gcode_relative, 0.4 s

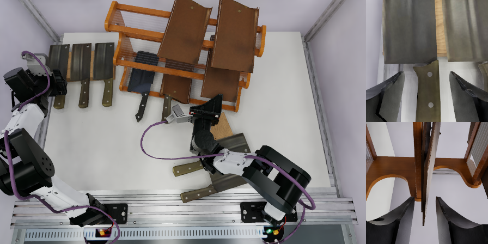R 372 -114 167, 98 -18 2, -2 3 100, 30. L 491 496 72, 84 4 -53, 2 -100 -5, 59. Camera 56 15 885, 31 -2 -95, -1 -100 1

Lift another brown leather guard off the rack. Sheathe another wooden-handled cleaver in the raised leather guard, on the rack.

T1 G91 G1 X4.3 Y-1.2 Z0.9 A0.0 B0.0 C0.0 S29.4
T2 G91 G1 X-4.8 Y-1.8 Z-35.9 A-1.6 B3.4 C0.0 S60.8
